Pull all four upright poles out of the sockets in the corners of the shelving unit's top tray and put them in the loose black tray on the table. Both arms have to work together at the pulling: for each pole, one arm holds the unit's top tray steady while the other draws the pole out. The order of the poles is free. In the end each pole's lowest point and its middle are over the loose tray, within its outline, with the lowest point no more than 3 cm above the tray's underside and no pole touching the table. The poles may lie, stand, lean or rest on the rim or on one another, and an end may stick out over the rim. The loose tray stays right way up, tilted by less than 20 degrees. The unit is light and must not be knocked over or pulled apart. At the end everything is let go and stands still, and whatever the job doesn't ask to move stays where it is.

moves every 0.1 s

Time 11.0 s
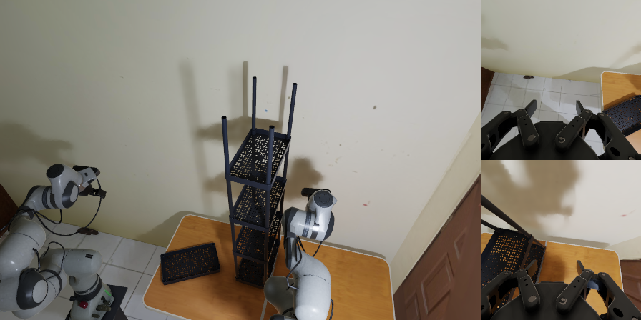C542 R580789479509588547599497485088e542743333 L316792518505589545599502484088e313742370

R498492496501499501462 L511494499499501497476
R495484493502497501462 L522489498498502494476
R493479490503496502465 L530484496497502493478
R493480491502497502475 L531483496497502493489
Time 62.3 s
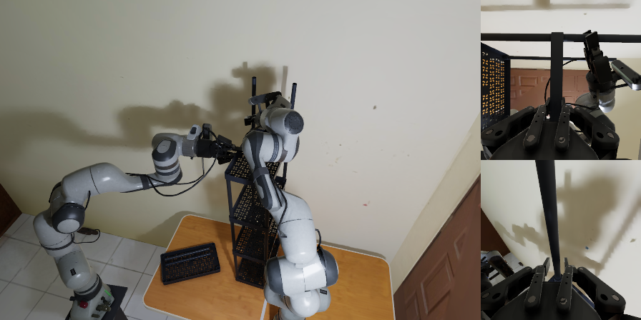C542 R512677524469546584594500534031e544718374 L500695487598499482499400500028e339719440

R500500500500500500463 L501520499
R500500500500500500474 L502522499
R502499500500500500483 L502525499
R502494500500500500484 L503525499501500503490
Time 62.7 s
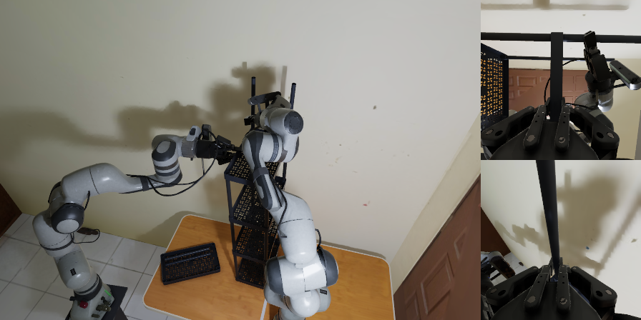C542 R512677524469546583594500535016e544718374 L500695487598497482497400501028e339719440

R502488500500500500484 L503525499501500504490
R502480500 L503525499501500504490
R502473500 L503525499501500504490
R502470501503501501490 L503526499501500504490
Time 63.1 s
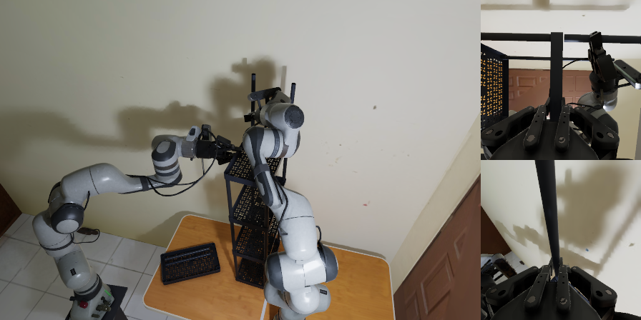C542 R512671524469546583594500535016e545718377 L500695487598497482497400501028e339719440

R503476501 L503525499501500504490
R500497502 L503519499501501504490
R500498501 L503515498501501504490
L503512498501501504490
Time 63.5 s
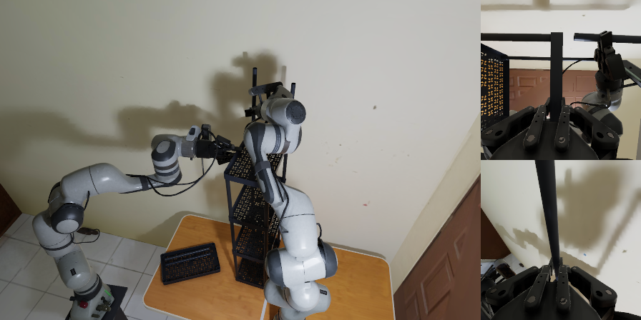C542 R512668525469545584594500535016e545717380 L500695487598498482498400500028e339719440

L504509498500500503490
L503507499
L503504499
L502501499
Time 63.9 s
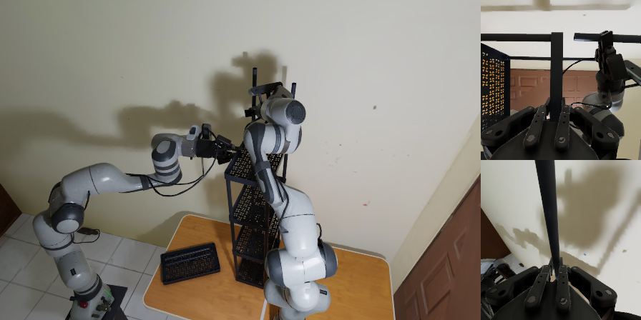C542 R512668524469545584594500534016e545717380 L500695487598500482500400500028e339719440

L502500499
hold
hold
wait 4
R496495493501499498490
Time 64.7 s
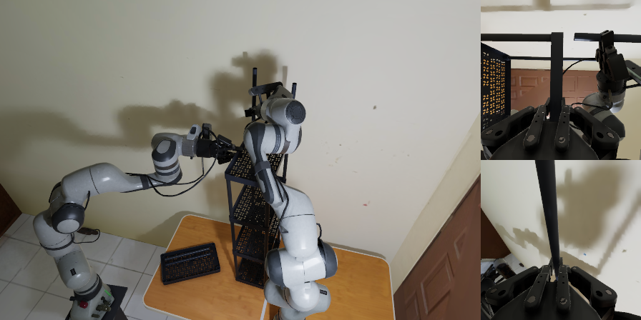C542 R512668524469545584594500535016e545717379 L500695487598500482500400500028e339719440

R492490486502498497490
R487486476502497496490
R486486473502497495490
R487488476502497495490
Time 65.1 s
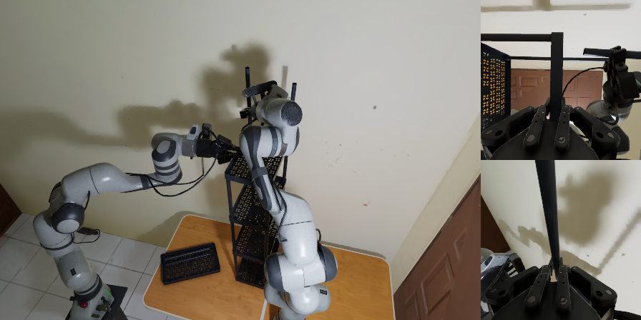C542 R507662514469545584592492538016e544718376 L500695487598500482500400500028e339719440

R487489476502497495490
R487488475503496495490
R485486472503496495490
R484488471502497494490
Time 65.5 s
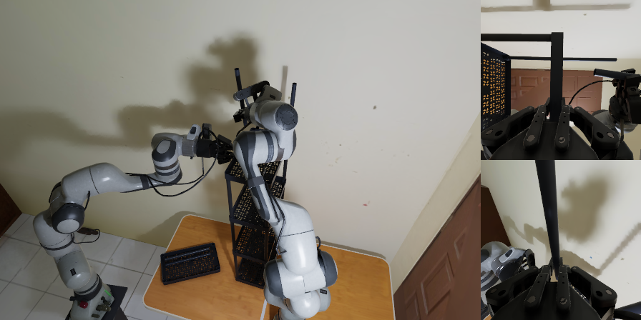C542 R501657503468544584589484542016e543719372 L500695487598500482500400500028e339719440

R484490472502497494490
R484489472503496494490
R484493472503496494490
R482496472502496494490
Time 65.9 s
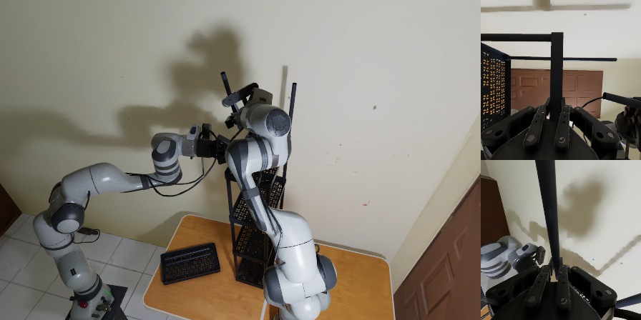C542 R493653491468543584585474546016e543720369 L500695487598500482500400500028e339719440

R481497472502496493490
R481500472502495493490
R480505473502496493490
R480508475502496493490
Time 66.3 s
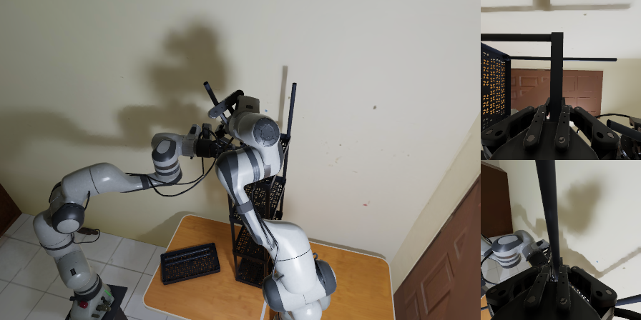C542 R485653479468544584579464550016e542722364 L500695487598500482500400500028e339719440

R480513477501496493490
R480517479500496494490
R481519480501496494490
R481522482501496493490
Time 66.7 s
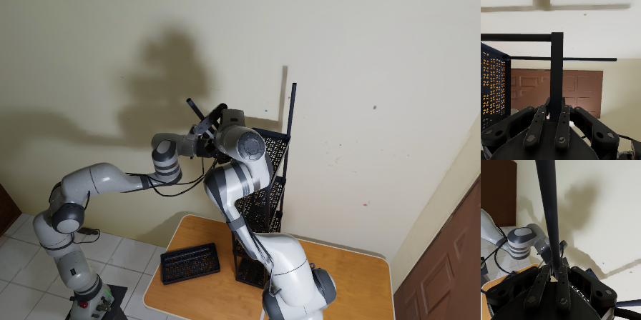C542 R476661469468547582572455554016e541725358 L500695487598500482500400500028e339719440

R482525485501497494490
R482526488500497494490
R483527489500497495490
R485528490500497495490
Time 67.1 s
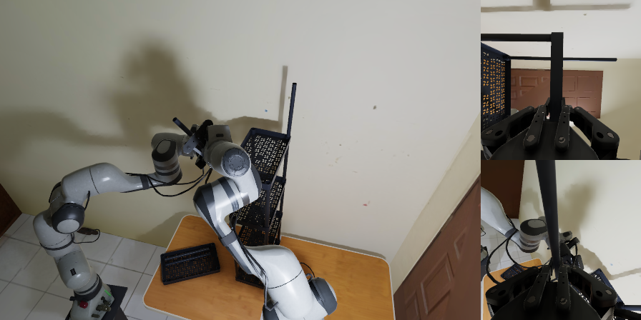C542 R468672464469550581565450557016e541729351 L500695487598500482500400500028e339719440

R485529492500497495490
R485531493500498496490
R486531494500498496490
R487531495500498496490
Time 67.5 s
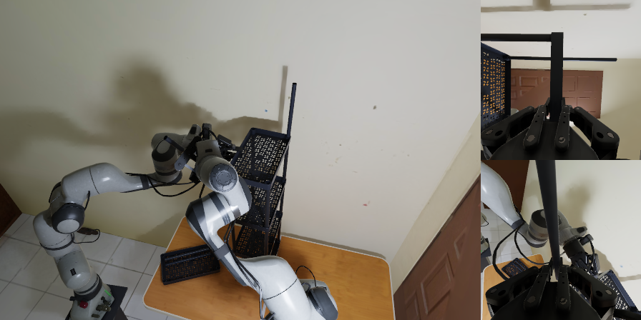C542 R461685461470553579560445559016e541732345 L500695487598500482500400500028e339719440

R487531495499498496490
R488531496499498496490e507505492
R488532496499497496490e507505493
R488532496499498496490
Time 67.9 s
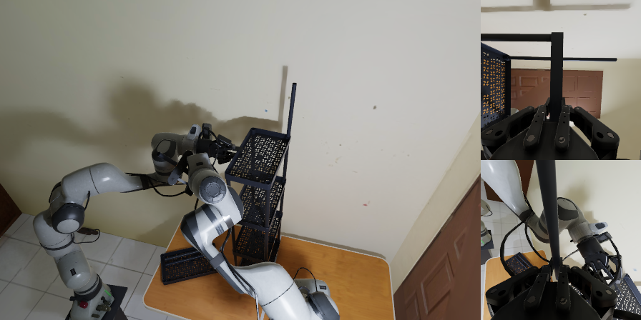C542 R456699459472557577554443562016e543735342 L500695487598500482500400500028e339719440

R489532496499498495490
R488532497500498495490
R490532498499498496490
R491533497499498495490
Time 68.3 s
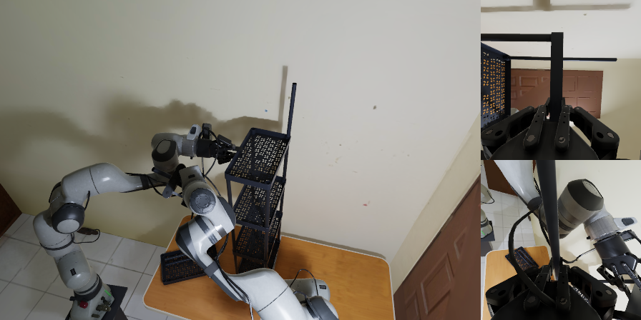C542 R451714458475561576548440564016e542737339 L500695487598500482500400500028e339719440

R490532497499498495490
R490532498499499495490
R491533499499499495490
R492532499499499495490
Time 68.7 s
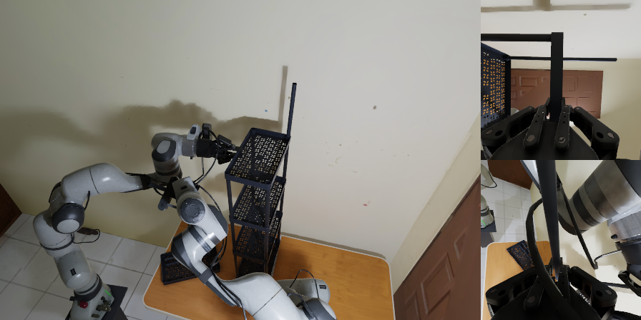C542 R447728457480564574542438566016e542739338 L500695487598500482500400500028e339719440

R493532499499499495490
R493533499499499495490
R493533500499499495490
R494534501498499494490
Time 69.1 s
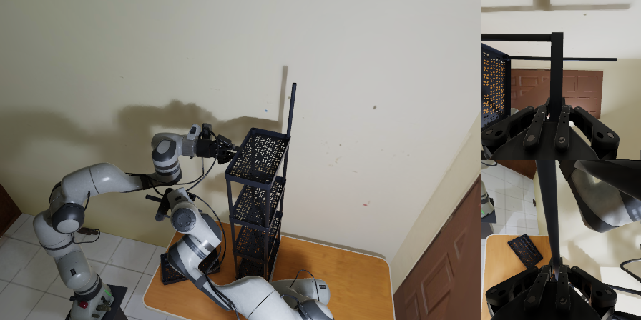C542 R444743457485568572536436568016e540740337 L500695487598500482500400500028e339719440

R495533502498499494490
R495533503498499494490
R496533503498499494490
R496534503498499493490
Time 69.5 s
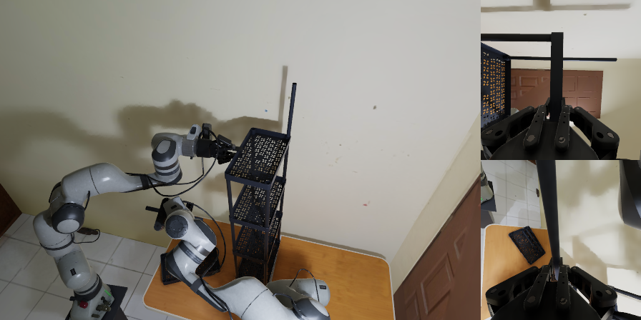C542 R443758458492571569529435570016e538740337 L500695487598500482500400500028e339719440

R496533504498499493490
R496533505498499494490
R497533505498500494490
R498533504498500493490
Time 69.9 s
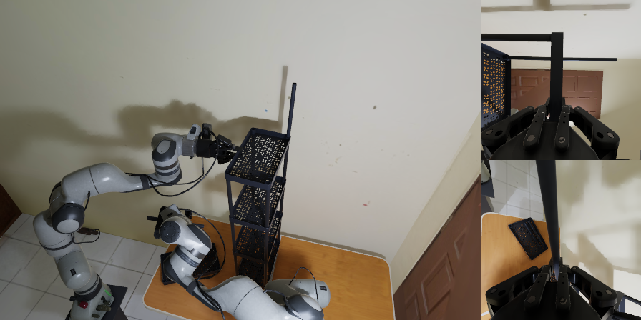C542 R442772459499574567522435573016e535739339 L500695487598500482500400500028e339719440

R497533504498499493490
R496534504498499494490e493493510
R497534505498499494490
R497534505498499494490
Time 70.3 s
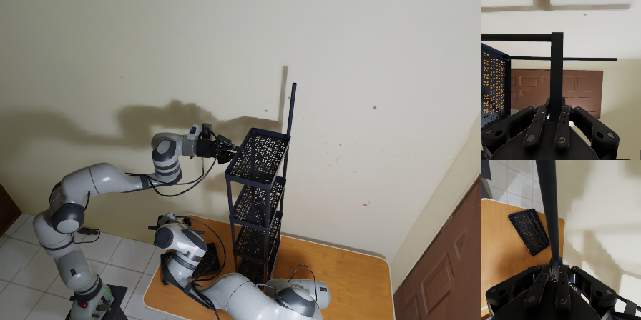C542 R442787461507576564515435575016e531737343 L500695487598500482500400500028e339719440

R496533505497499494490
R495534504497498494490
R495533505497498495490
R496533505497498495490
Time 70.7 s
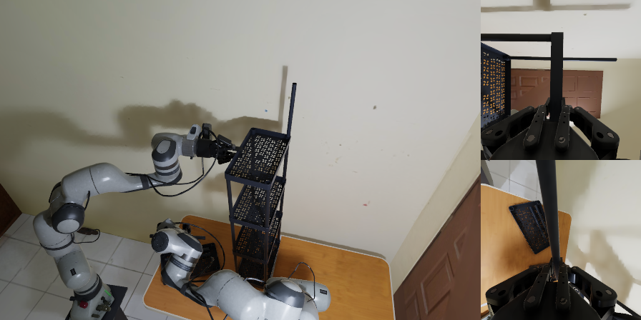C542 R441802463513578561507438578016e525736348 L500695487598500482500400500028e339719440

R496534505497499494490
R495534505497498494490
R494534505497498494490
R494534504497498495490
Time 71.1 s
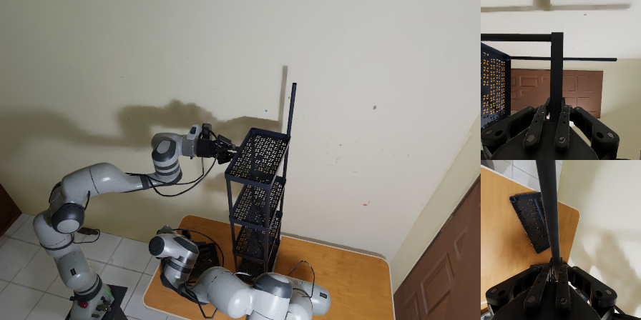C542 R440817465519580557500441581016e517736353 L500695487598500482500400500028e339719440

R494533504497498495490
R494533504496498495490
R494534504496497495490
R493534505496497495490
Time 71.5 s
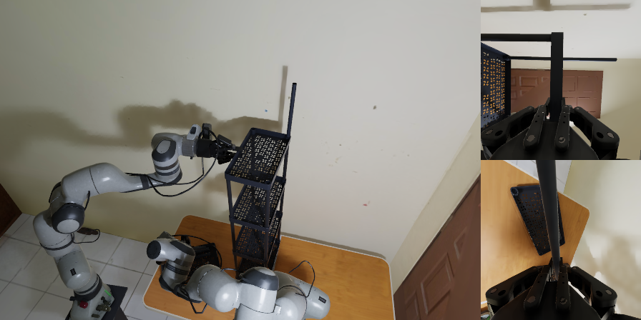C542 R438832466524581554493446584016e509738358 L500695487598500482500400500028e339719440

R493535504496497495490
R493534504495498495490
R493534505496498495490
R494534506496498495490
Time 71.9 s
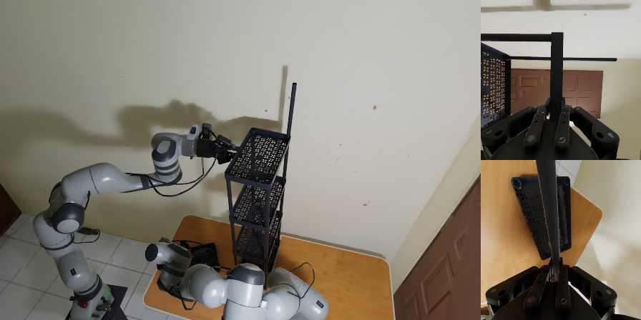C542 R437846468530582550486452587016e500743364 L500695487598500482500400500028e339719440

R494534505496497496490
R496534506496497496490
R498531507497498497490
R498528507497498497490
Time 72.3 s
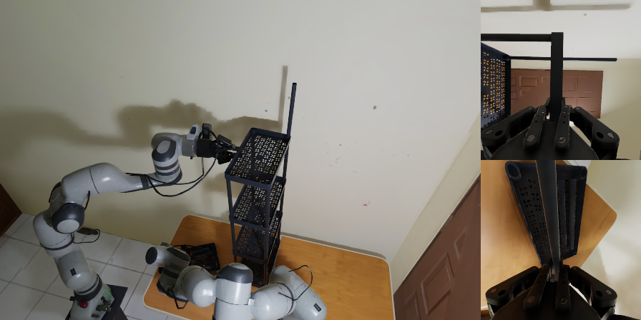C542 R437861471533582546481458589016e492749368 L500695487598500482500400500028e339719440

R497520504498498498490
R498515504
R499513503499499500490
R500513504
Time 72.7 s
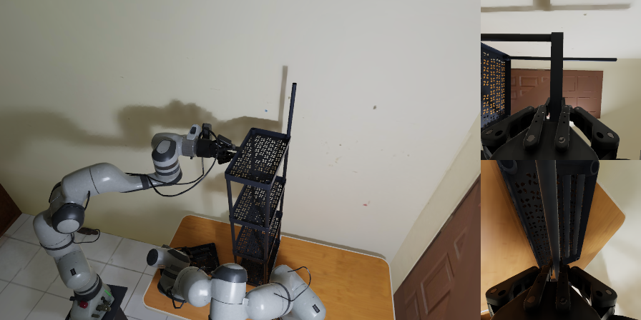C542 R437867473535582545479460589016e488753370 L500695487598500482500400500028e339719440

R500510504
R499507503499499500490
R499506501
R499506502
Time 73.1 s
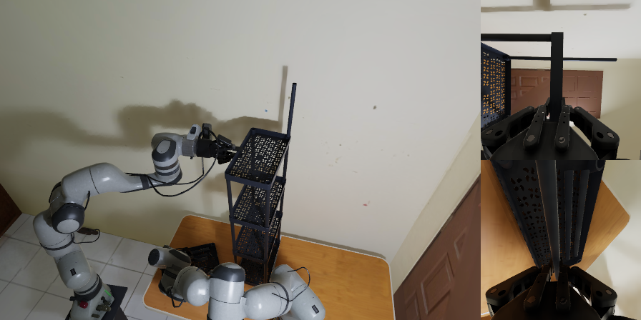C542 R438871474535582545479461589016e487755371 L500695487598500482500400500028e339719440

R499507502500499499490
R499508502
R498504501
hold
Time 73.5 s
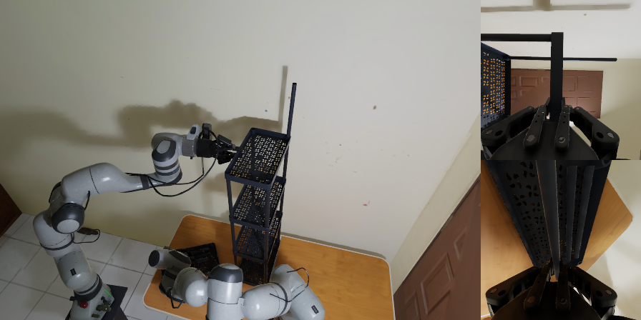C542 R438873475536582545478461589016e485757372 L500695487598500482500400500028e339719440

R498498500
hold
hold
hold
hold
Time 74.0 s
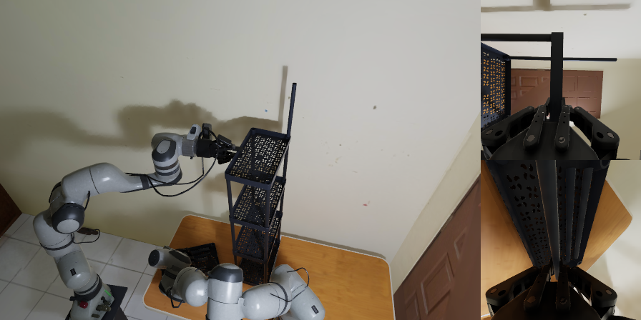C542 R438873475535582545478461589016e485757372 L500695487598500482500400500028e339719440

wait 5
R502509503499500500490
R504517506
R504519508499500499490
R503514507
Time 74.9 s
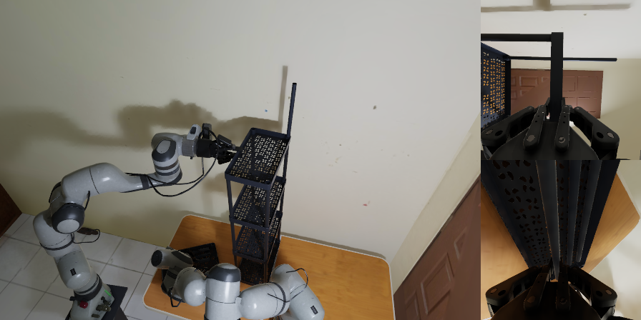C542 R440878477536582544477462590016e483759373 L500695487598500482500400500028e339719440

R500509504
R501508504
R502509504
R500506502
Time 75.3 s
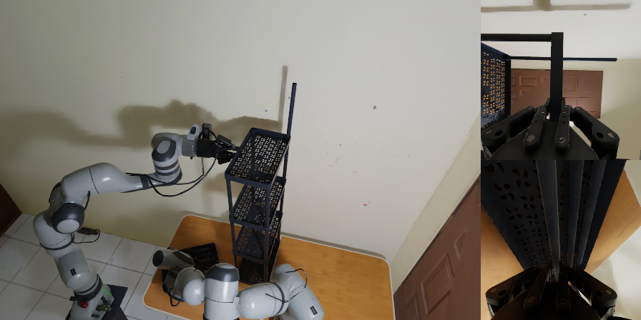C542 R441881478536582544477462590016e482761375 L500695487598500482500400500028e339719440

R500505502
R501506503
R502508504
R501507503
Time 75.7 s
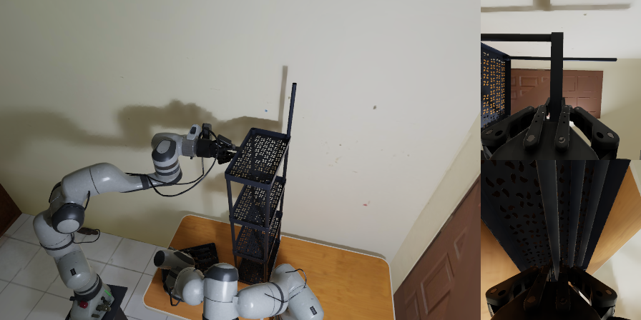C542 R441883479536582544478462590016e481762375 L500695487598500482500400500028e339719440

R500503501
hold
hold
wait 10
R500500500500500500516
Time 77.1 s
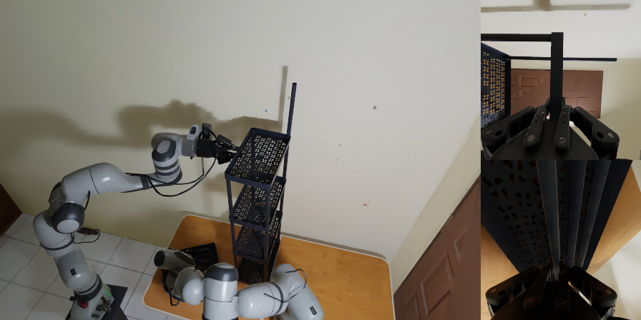C542 R441884479536583544478462590016e481762376 L500695487598500482500400500028e339719440

R500500500500500500516
R500500500500500500516
R500500500500500500508
R498495498
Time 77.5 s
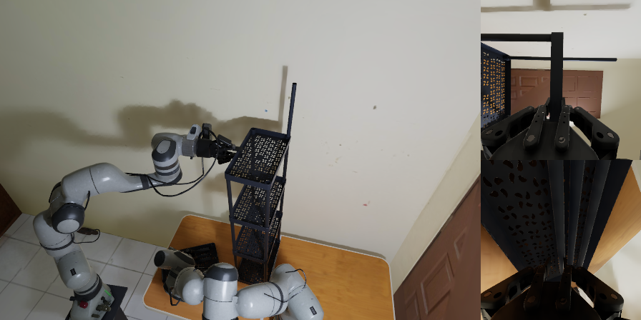C542 R441884479536583544478462590032e482762375 L500695487598500482500400500028e339719440

R496490495
R493474489501500500500
R491462485503500501500
R493449483505502503500
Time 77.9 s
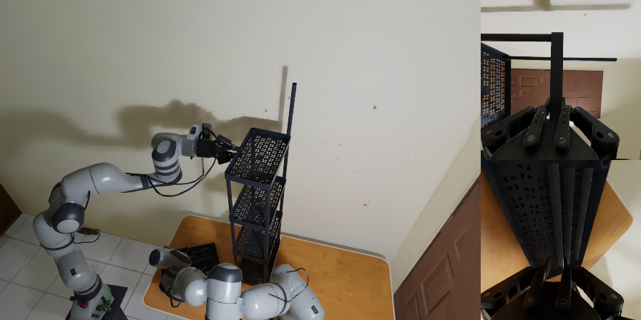C542 R437872475534582545479460589032e486756371 L500695487598500482500400500028e339719440

R498445485506503505500
R504442490508503507500
R507442492509503508500
R510442494510504509500
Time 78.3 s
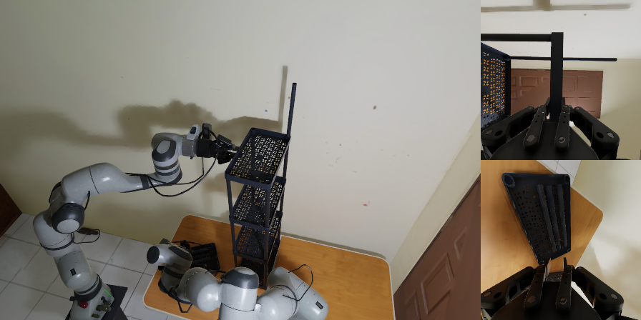C542 R437847471527580553488448585032e498746361 L500695487598500482500400500028e339719440

R510442494511504510500
R510442496510504510500
R510443495509503510500
R509442495508503509500
